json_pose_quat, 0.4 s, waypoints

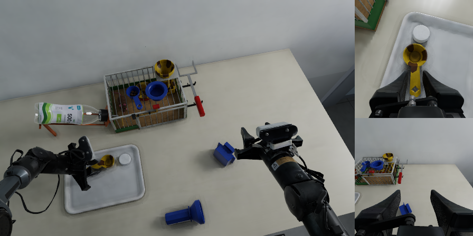R 305 -304 258, 89 -1 -46, 0 -100 1, 62. L 379 179 27, 11 -48 -87, -97 -25 2, 32. Camera 68 -40 864, 46 -10 -88, -21 -98 0
{"right": {"position": [0.305, -0.304, 0.258], "rotation": [0.004, 0.856, 0.001, 0.518], "gripper": 0.062}, "left": {"position": [0.379, 0.179, 0.027], "rotation": [0.162, 0.766, -0.590, 0.197], "gripper": 0.032}}

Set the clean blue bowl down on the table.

{"right": {"position": [0.355, -0.280, 0.269], "rotation": [-0.011, 0.870, 0.040, 0.492], "gripper": 0.069}, "left": {"position": [0.374, 0.197, 0.060]}}
